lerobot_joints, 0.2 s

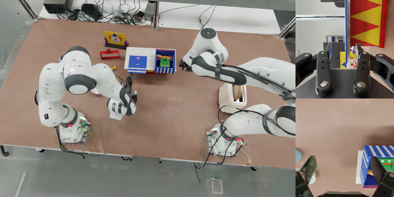R joints 27 -24 15 -143 1 125 -139, 332 -240 287, 12 0 -99, -1 100 0, 85. L joints -69 30 -7 -148 118 88 -86, 348 148 121, 98 -21 -1, 0 1 -100, 40. Camera -292 -4 1190, 40 2 -92, 8 -100 2
{"right_j1.pos": 26.7, "right_j2.pos": -24.3, "right_j3.pos": 14.5, "right_j4.pos": -143.2, "right_j5.pos": 1.2, "right_j6.pos": 125.0, "right_j7.pos": -138.9, "right_grip.pos": 100, "left_j1.pos": -69.1, "left_j2.pos": 30.1, "left_j3.pos": -7.1, "left_j4.pos": -147.7, "left_j5.pos": 117.8, "left_j6.pos": 87.9, "left_j7.pos": -85.6, "left_grip.pos": 47}

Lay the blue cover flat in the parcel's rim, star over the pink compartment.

{"right_j1.pos": 27.0, "right_j2.pos": -24.0, "right_j3.pos": 14.2, "right_j4.pos": -143.3, "right_j5.pos": 1.9, "right_j6.pos": 125.5, "right_j7.pos": -139.7, "right_grip.pos": 100, "left_j1.pos": -69.1, "left_j2.pos": 30.6, "left_j3.pos": -7.0, "left_j4.pos": -147.5, "left_j5.pos": 119.0, "left_j6.pos": 87.7, "left_j7.pos": -86.6, "left_grip.pos": 47}
